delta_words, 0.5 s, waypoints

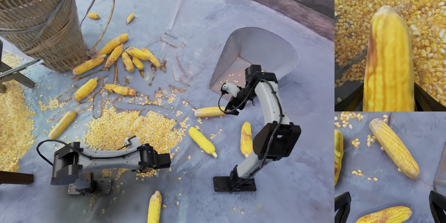R 326 749 468, -26 95 14, 53 2 85, 98. L -131 829 232, -30 86 42, 85 4 53, 56. Camera 930, 1 87 50, 100 -1 0

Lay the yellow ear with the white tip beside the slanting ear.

R left 29 down 37 away 33 tipaway 1 ccw 24 tipright 1 L right 128 up 9 near 161 tipaway 1 cw 29 tipright 2 close 40
